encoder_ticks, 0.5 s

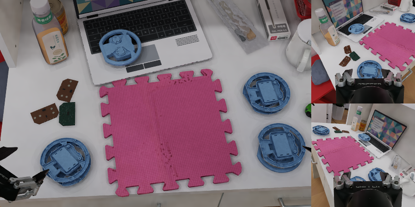R joints -94 30 44 111 24 -10 -38, 449 -297 173, 65 54 -53, 74 -60 30, 75. L joints 83 -26 -31 -117 -42 40 19, 469 248 150, 59 -42 -69, -65 -75 -9, 76. Camera 86 59 1007, 48 -6 -87, -13 -99 0
977,2386,2548,3309,2320,1930,1616,75,2994,1750,1695,720,1573,2498,2264,76

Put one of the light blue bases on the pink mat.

1395,2340,2202,3131,2224,1922,1372,75,2623,1804,2082,851,1568,2521,2358,75
